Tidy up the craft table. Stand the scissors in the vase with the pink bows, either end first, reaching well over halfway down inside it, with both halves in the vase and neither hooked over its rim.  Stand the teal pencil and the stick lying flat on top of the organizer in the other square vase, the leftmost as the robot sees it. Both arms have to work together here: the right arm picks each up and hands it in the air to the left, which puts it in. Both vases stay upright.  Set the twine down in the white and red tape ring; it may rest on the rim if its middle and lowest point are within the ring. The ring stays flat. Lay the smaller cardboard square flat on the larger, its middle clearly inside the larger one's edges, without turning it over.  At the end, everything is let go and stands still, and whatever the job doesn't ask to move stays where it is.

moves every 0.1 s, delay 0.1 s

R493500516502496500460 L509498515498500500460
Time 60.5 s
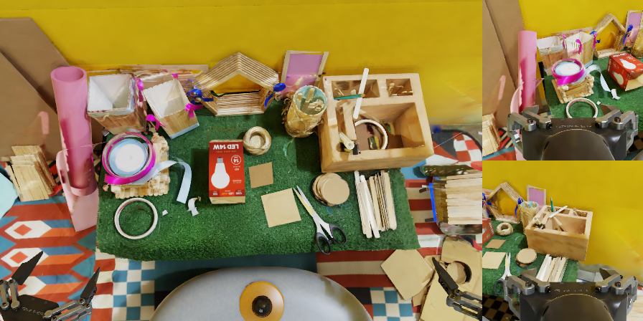C576 R593652252477557579595498530102e587614106 L430658248518560578597501476102e444620105

R487501531504493499460 L519496530496499501460
R480501548507489499460 L536488546496500501460e362453532
R475501557508487499460e549523549 L548489549493501501460
R474501561508487499468e550521556 L560501544486500502469e329430618
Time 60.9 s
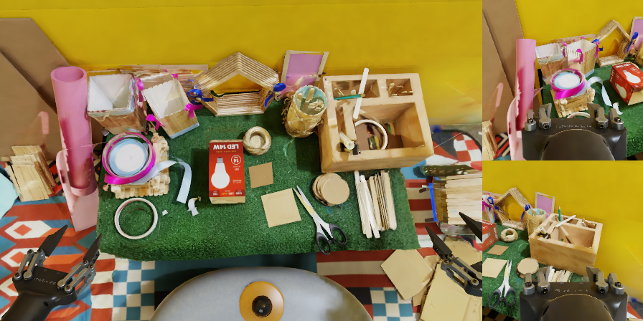C576 R587652266469552580592494540055e596620115 L435654261516561578598501479056e426619113

R473502560508486499481 L573509542481499503480e360452663
R474502560508487499494 L579518537477498506493e402476690
R475503561508487499500 L577525531473497510500e447496701
R474502561508486499500 L571530527472497515500e484499703
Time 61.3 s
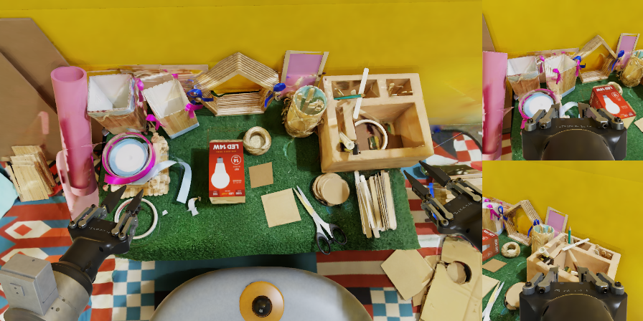C576 R574653292453542577581487557031e612629142 L462651278522566571597489481030e393614151

R475502561508487498500 L570531527472498517500e523512694
R479501554507489499500 L575528530472499519500e550509688
R482501546506491499500 L584522533474501518500e556471692
R492501526503495499500 L585518538478502517500e563448675
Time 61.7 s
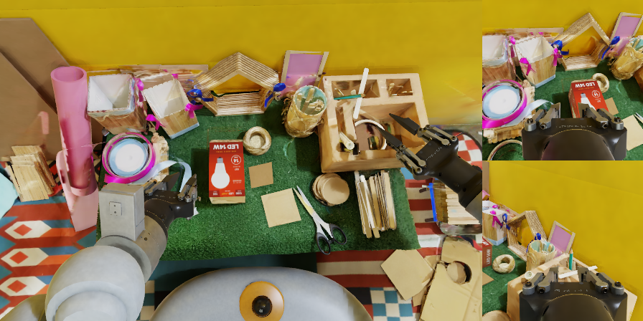C576 R565653313441535573571479568031e616633164 L485660285517584552599488488030e400617197

R497500510 L577519541481501516500e571440647
L564525546484499514500e577453607
L549527548489497509500
L525537534493496504500
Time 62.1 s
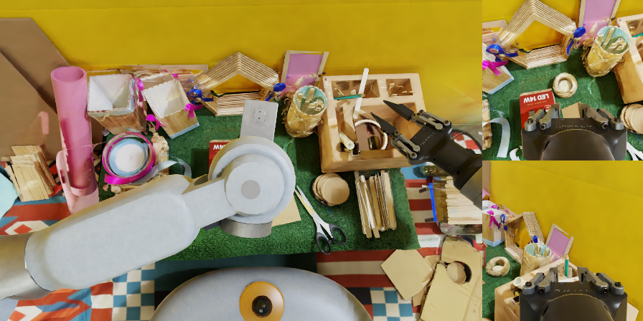C576 R565653316440535572570478568031e616634169 L511668297506594533599498488030e421606237

L514540524496498502500e525495514
L502527511e509492508
L497509505
L499499502
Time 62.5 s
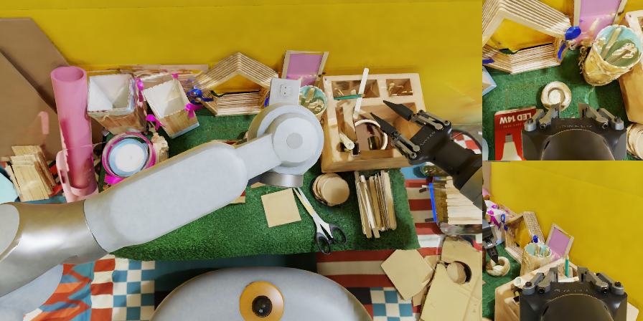C576 R565653316440535572569478569031e616634169 L516680304502596528600500490030e432604243

hold
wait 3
L500511504
L500522509
L499528508e504495504
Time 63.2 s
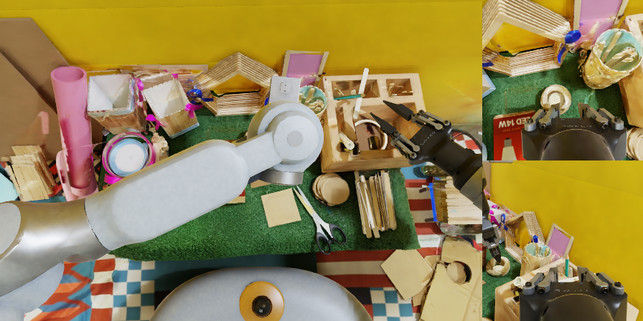C576 R565653316440535572569478569031e616634169 L517682306503596528600500490030e433604244

L499527506e503490506
L497518507
L497513505
L499507502
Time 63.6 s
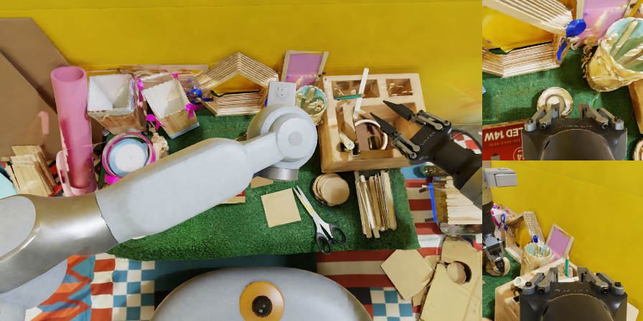C576 R565653316440535572569478569031e616634169 L517691309502596528600500491030e435602245

L500503500e499493503
Le499492503
hold
hold
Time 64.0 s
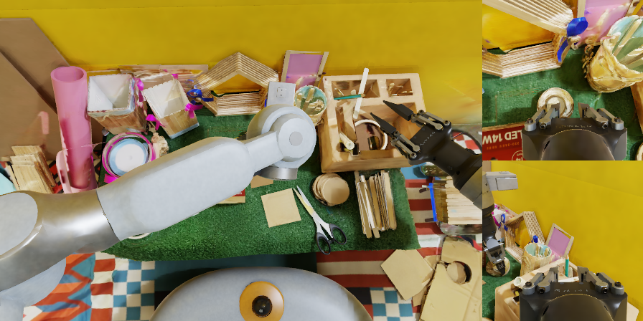C576 R565653316440535572569478569031e616634169 L517692309502596528600501490030e435601246

hold
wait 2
L500500500500500500470
L500501500500500500470
L500501500500500500480
